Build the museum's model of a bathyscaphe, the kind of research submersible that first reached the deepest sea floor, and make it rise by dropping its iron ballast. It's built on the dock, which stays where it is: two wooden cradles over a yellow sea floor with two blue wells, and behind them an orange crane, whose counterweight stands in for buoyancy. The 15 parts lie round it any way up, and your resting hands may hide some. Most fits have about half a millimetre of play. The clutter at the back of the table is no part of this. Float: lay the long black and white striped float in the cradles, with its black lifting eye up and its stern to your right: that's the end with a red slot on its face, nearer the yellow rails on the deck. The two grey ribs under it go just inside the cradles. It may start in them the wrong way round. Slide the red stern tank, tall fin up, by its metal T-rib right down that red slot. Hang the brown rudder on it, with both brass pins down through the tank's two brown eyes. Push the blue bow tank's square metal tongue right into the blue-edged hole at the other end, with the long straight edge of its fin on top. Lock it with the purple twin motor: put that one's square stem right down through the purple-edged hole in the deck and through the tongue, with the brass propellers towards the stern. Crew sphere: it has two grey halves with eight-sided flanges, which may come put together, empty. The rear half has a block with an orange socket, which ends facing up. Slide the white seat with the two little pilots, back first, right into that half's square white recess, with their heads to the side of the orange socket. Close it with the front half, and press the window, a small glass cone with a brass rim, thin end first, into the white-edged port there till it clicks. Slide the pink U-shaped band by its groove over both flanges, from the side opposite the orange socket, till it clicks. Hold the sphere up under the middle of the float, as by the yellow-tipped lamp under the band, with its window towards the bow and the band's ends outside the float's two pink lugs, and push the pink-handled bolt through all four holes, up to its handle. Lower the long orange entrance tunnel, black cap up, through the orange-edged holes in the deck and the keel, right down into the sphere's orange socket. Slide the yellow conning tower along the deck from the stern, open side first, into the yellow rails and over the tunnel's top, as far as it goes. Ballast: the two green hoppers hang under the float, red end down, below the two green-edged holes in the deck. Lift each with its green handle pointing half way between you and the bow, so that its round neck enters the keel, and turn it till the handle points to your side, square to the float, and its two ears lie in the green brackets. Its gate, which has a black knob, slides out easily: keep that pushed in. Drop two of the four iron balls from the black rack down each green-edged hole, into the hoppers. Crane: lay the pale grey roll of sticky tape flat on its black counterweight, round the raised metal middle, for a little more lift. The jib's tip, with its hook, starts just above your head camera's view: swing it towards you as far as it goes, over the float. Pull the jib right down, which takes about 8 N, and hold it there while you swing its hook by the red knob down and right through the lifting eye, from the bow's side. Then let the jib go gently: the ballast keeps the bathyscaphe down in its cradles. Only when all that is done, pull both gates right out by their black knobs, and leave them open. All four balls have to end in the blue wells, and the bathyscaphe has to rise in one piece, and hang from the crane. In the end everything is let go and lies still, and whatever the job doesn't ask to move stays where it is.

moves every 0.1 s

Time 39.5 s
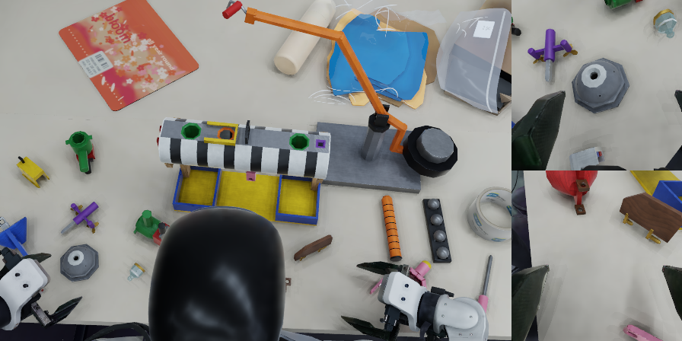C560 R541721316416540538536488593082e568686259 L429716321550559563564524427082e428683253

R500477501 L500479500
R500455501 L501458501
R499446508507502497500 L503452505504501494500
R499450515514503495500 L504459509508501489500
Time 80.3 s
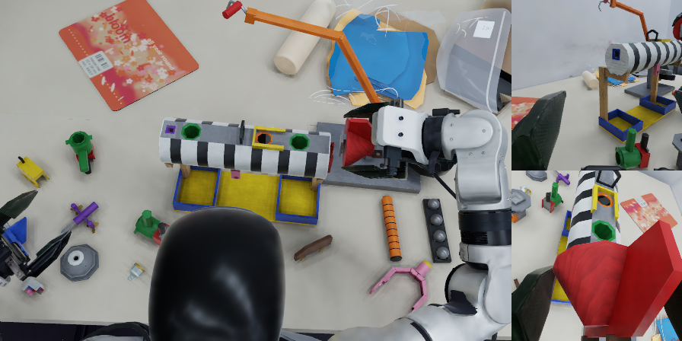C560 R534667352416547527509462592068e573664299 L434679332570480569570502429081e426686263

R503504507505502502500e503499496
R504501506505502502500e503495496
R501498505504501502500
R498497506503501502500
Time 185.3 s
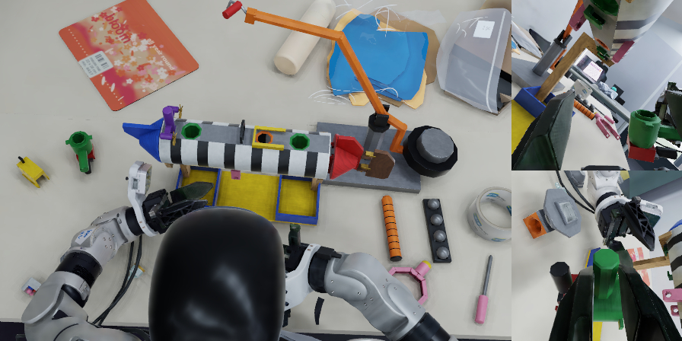C560 R500698326413532538492416554015e570687275 L486695349592467522495437423066e436691299

R512501526514517497500
R512500525516518496500
R511499525516517497500
R511500524516517496500
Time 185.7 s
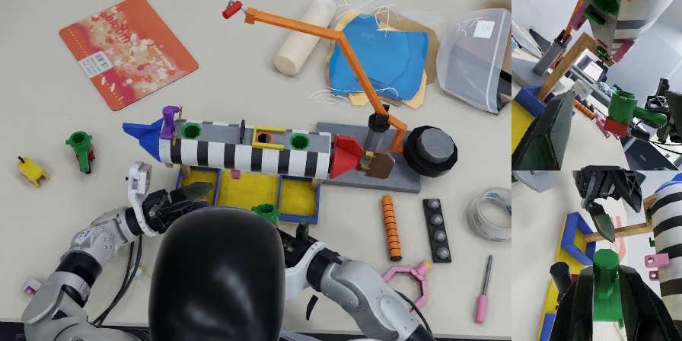C560 R503699334423528557499409542015e568690272 L486695349592467522495436423066e436691299

R511500524515518496500
R512501524515518496500
R512501523515518496500
R512502522515518496500e480516495
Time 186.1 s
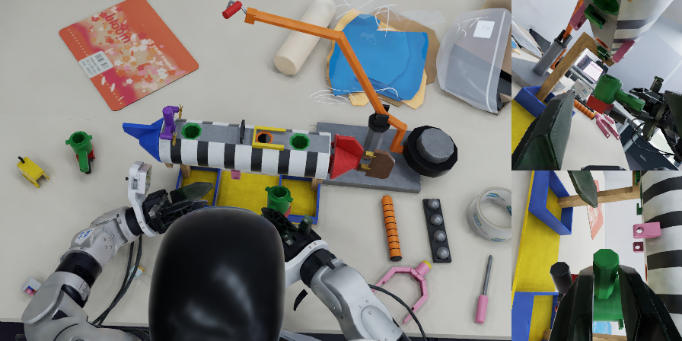C560 R507699343440517578503403523015e562695270 L486695349592467522495436423066e436691299

R512501522515518496500
R511501521514516496500
R509501518513514495500
R507499514511511496500
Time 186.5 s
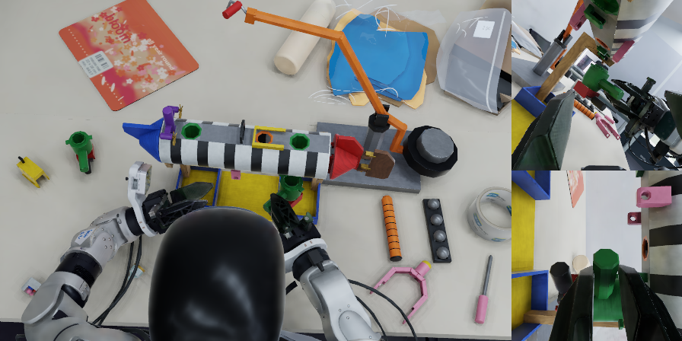C560 R511700350455507589503400509015e556699269 L486695349592467522495436423066e436691299

R503498508507507497500
R502493510506506498500
R502487514507506499500
R502489511505504499500
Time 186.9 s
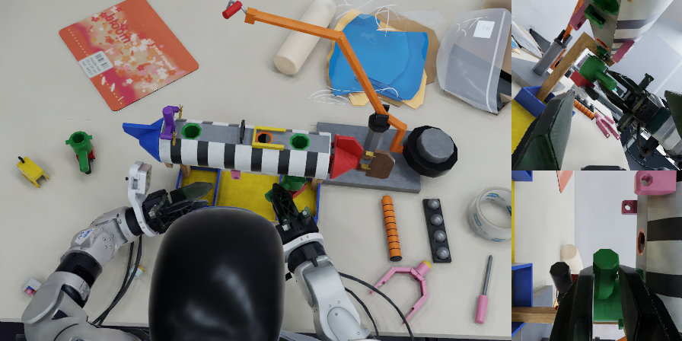C560 R512698354463501593501400502015e553701271 L486695349592467522495436423066e436691299

R501495505503502499500
R500497501
R500497501
R499496500
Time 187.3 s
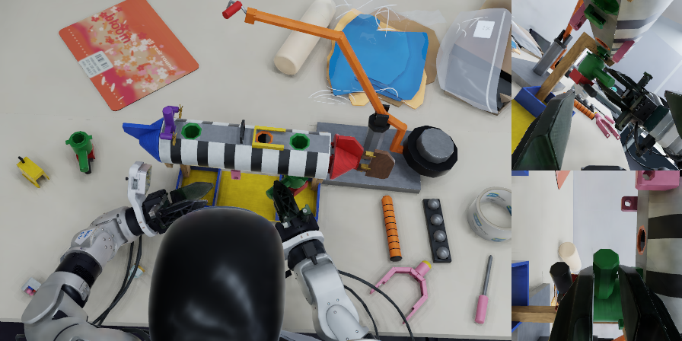C560 R513698355464500593500400500015e552701272 L486695349592467522495436423066e436691299

R499496500
R499496500
R499497500
R499498500
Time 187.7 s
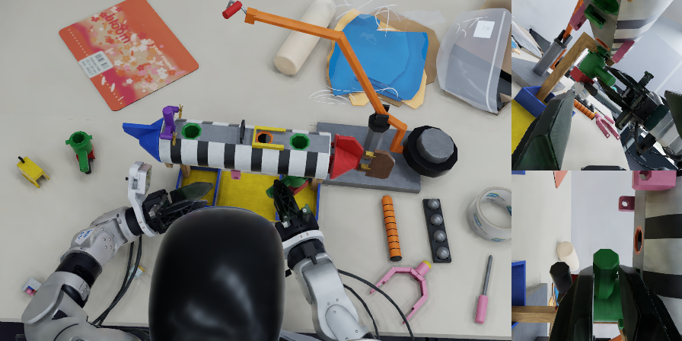C560 R513697355464499593500400499015e552701272 L486695349592467522495436423066e436691299

hold
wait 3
R500498500
R500497500
R501497500
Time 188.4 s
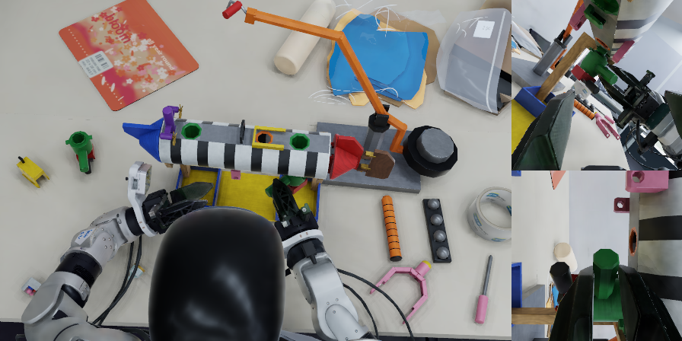C560 R512696355464498593500400498015e552701273 L486695349592467522495436423066e436691299

R501498500
R501498500
R502498501
R502498501
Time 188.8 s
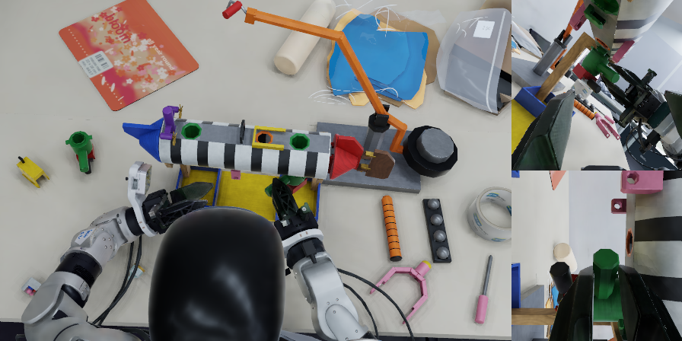C560 R512696355464499593501400499015e552701273 L486695349592467522495436423066e436691299

R502497501
R502496501
R502496501
R502495501
